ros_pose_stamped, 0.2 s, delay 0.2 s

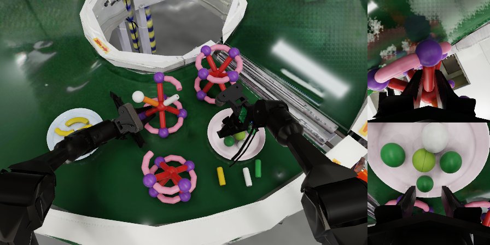R 431 -182 49, 36 22 -91, -54 84 0, 43. L 485 59 47, 58 -73 -35, 80 42 43, 17. Camera 52 -24 838, 44 -2 -90, -6 -100 -1
right_pose: {position: {x: 0.4309, y: -0.1822, z: 0.0492}, orientation: {x: -0.273, y: 0.938, z: 0.059, w: 0.207}}
right_gripper: {position: 0.0427}
left_pose: {position: {x: 0.4846, y: 0.0595, z: 0.0469}, orientation: {x: 0.524, y: 0.633, z: -0.119, w: 0.557}}
left_gripper: {position: 0.0172}

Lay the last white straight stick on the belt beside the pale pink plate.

right_pose: {position: {x: 0.4270, y: -0.1537, z: 0.1042}, orientation: {x: -0.091, y: 0.960, z: 0.091, w: 0.250}}
right_gripper: {position: 0.0333}
left_pose: {position: {x: 0.4846, y: 0.0595, z: 0.0469}, orientation: {x: 0.525, y: 0.632, z: -0.120, w: 0.557}}
left_gripper: {position: 0.0000}
